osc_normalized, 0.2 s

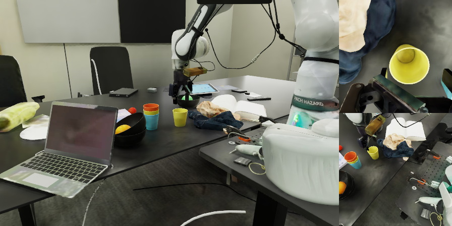R 545 139 130, 0 -2 -100, -21 98 -2, 88. Camera -333 775 418, 80 -51 -30, -54 -84 0

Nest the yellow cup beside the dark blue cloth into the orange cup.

[-0.004, -0.007, -0.036, 0.002, -0.003, -0.004, -1.00]
